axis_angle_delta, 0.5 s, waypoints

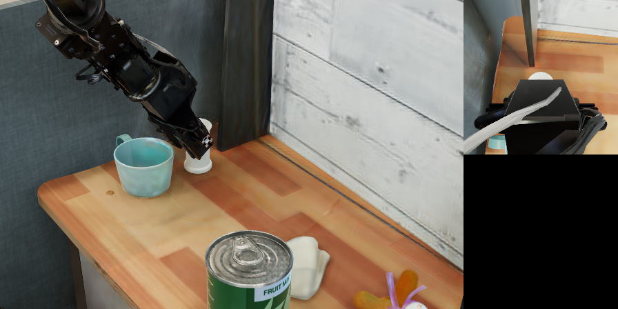R 303 267 40, 57 9 -82, 17 -99 1, 26. Camera -10 -349 431, 44 74 -51, 86 -51 0

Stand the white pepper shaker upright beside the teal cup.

position: 0.1 0.1 -0.9; rotation: 0.88 -0.28 0.39 0.5; gripper: 0.0
